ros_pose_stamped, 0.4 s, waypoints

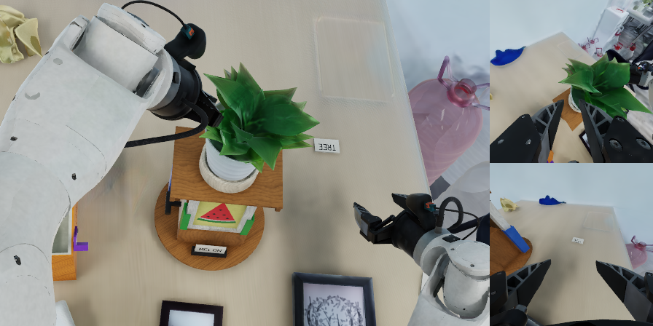R 452 -300 139, 77 23 -59, 26 -96 -3, 80. L 499 67 406, 32 -50 -80, -70 -70 15, 26. Camera 11 193 1170, 45 -21 -87, -9 -98 19
right_pose: {position: {x: 0.4519, y: -0.3001, z: 0.1393}, orientation: {x: -0.885, y: -0.111, z: -0.446, w: 0.075}}
right_gripper: {position: 0.0796}
left_pose: {position: {x: 0.4988, y: 0.0674, z: 0.4060}, orientation: {x: 0.886, y: -0.341, z: 0.253, w: 0.184}}
left_gripper: {position: 0.0261}

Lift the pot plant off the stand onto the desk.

left_pose: {position: {x: 0.5217, y: 0.0315, z: 0.3474}, orientation: {x: 0.886, y: -0.342, z: 0.253, w: 0.184}}
